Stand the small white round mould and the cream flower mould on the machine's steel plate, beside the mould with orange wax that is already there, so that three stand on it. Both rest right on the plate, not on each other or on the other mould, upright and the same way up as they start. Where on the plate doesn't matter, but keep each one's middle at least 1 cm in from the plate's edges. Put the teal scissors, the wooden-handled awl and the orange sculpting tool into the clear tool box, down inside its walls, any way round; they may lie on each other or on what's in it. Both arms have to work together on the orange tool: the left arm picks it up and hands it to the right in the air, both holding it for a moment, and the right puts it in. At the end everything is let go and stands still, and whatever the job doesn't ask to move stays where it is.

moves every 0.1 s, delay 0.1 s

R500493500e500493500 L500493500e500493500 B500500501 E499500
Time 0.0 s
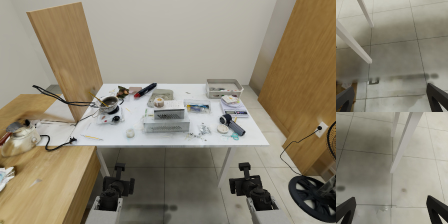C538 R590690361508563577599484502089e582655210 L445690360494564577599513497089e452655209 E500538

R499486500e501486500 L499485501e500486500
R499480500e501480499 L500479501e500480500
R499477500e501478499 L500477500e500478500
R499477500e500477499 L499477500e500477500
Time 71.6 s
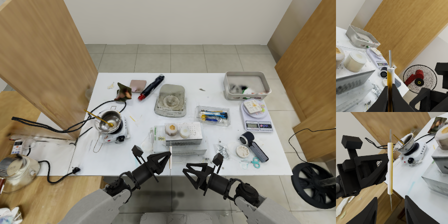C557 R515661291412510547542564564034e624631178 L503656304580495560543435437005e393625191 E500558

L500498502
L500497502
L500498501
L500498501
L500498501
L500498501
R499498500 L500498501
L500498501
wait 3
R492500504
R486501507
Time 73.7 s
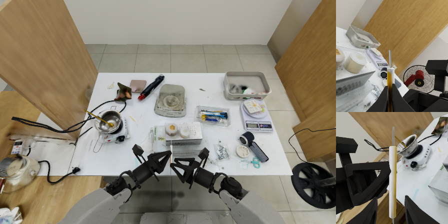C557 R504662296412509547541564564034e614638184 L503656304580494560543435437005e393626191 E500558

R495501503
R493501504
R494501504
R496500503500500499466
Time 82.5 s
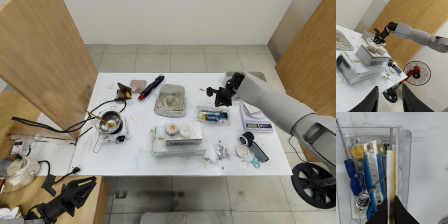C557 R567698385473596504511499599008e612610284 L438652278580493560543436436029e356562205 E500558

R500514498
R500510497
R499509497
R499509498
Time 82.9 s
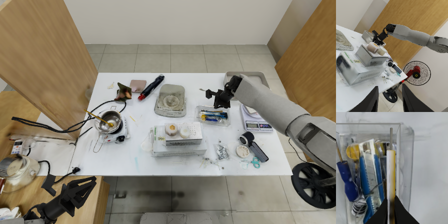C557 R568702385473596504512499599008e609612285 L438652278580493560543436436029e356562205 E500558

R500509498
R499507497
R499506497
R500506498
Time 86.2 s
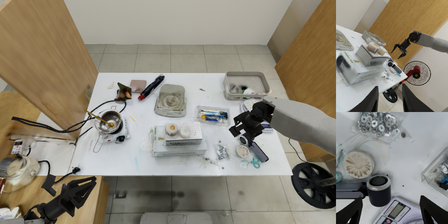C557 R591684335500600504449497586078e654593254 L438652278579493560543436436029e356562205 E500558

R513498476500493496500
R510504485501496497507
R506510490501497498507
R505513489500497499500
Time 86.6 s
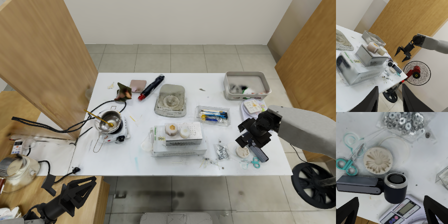C557 R595685329504600505443498582084e658591249 L438652278579493560543436436029e356562205 E500558

R505511489499497499500
R505507493
R506506495500498499500
R505506495
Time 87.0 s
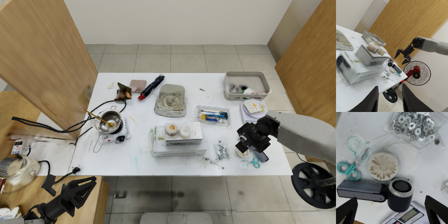C557 R595689327504600505440499580085e658591248 L438652278579493560543436436029e356562205 E500558

R505507493500498499500
R505507494
R505504495
R504502497
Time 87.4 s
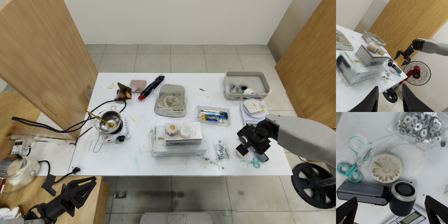C557 R596691325504600505439499579085e658592247 L438652278579493560543436436029e356562205 E500558

R503500498
R502500499
R502500498
R502500498
R502500498
R502500499
R502500498
R502499499
R502499499
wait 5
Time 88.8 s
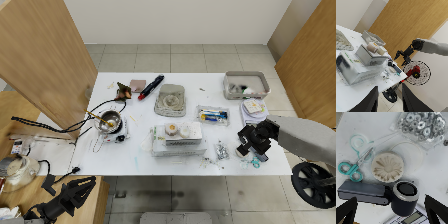C557 R597692325505600505439499579085e658592247 L438652278579493560543436436029e356562205 E500558

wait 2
R500509499
R500520497
R501529495499500499500
R497530494
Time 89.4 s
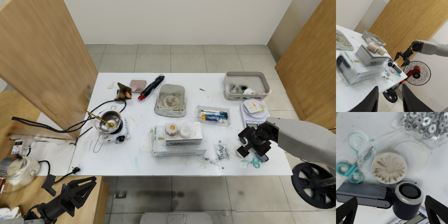C557 R599698324506600505439500580085e657593247 L438652278579493560543436436029e356562205 E500558

R495524497
R496513499
R498510501
R498511502
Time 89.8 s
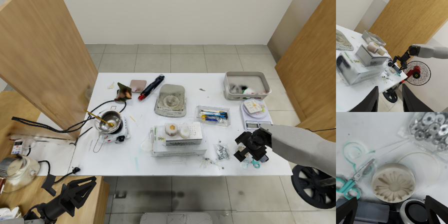C557 R598705323506600505439500579085e655597248 L438652278579493560543436436029e356562205 E500558

R499512501
R497510499
R497506499
R498505501
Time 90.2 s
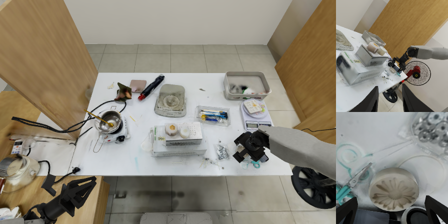C557 R599710323506600504439500579085e654599248 L438652278579493560543436436029e356562205 E500558

R498506501
R498507501
R497506500
R497503500
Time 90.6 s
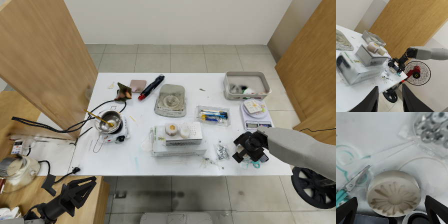C557 R599712323506600504439500579085e653600248 L438652278579493560543436436029e356562205 E500558

R498500501
R498499501
R498499501
R498499501
R498499501
R498499501
hold
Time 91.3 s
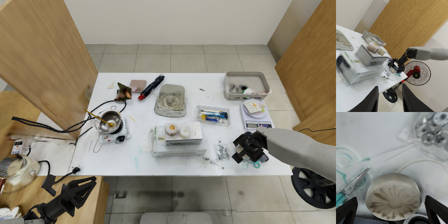C557 R598712323506600504439500579085e653600248 L438652278579493560543436436029e356562205 E500558

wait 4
R500500500
hold
R500501500
R500502500
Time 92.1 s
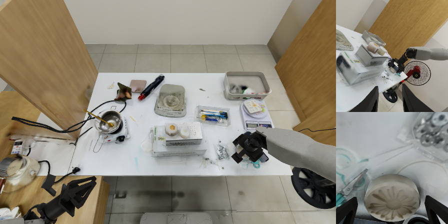C557 R598713323506600505439500579085e652601249 L438652278579493560543436436029e356562205 E500558

R499502499500499500470
R499501499500499500470
R499500498500500500482
R500499499500500500491
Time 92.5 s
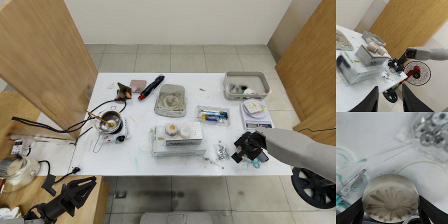C557 R598713324506600505439500579065e652601249 L438652278579493560543436436029e356562205 E500558

R500500498500500500491
R500500498500500500490
R498491497
R497483495
R494462495
R495447496
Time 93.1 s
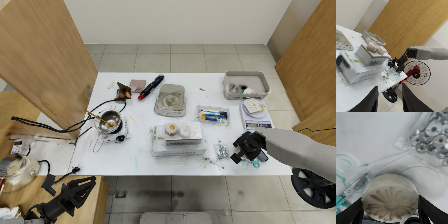C557 R596709320506600504438501578065e654599248 L438652278579493560543436436029e356562205 E500558

R482443507501503500490
R471446520502504500490
R458455523501504501490
R450460521501504502490
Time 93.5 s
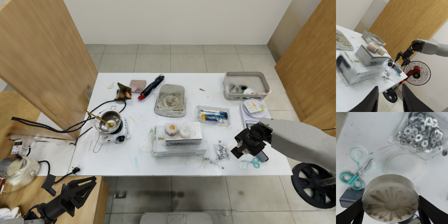C557 R588689324508600504442502582065e654595251 L438652278579493560543436436029e356562205 E500558

R448461522501504502490
R450460522501504502490
R451460523501504502490e476511528
R451460523501504502490e473509530
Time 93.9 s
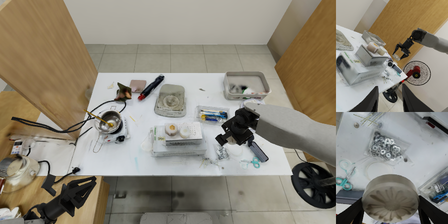C557 R570675331507600503448501586065e647598262 L438652278579493560543436436029e356562205 E500558

R451462521501503501490
R451462520500503500490
R451460524501504501490
R452461524502504501490
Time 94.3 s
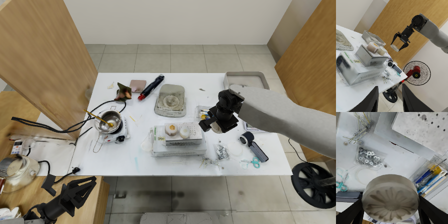C557 R552662338507600502453501588065e636600273 L438652278579493560543436436029e356562205 E500558

R465477518502503501490e479487531
R479493512e488486521
R492501507
R496502506
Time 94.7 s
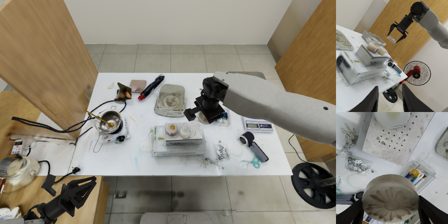C557 R542656344506600505455499590065e629597283 L438652278579493560543436436029e356562205 E500558

R494503502499501500490
R492503500e496491509
R492502502e496488510
R494500504500501500490
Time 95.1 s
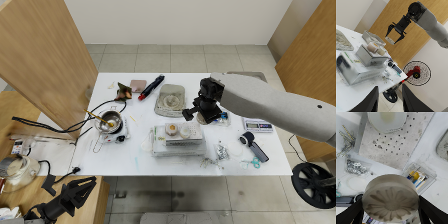C557 R540661342507600501456502590065e627597284 L438652278579493560543436436029e356562205 E500558

R495493509
R497495504
R499498500
R500498500e501494503
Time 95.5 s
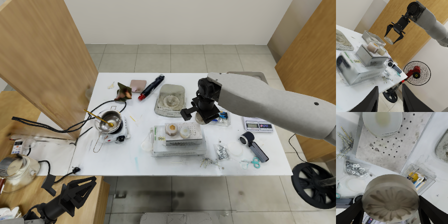C557 R539660344506600503457500590065e626596286 L438652278579493560543436436029e356562205 E500558

R500498500e501494503
R501497501
R500497501
R500497501
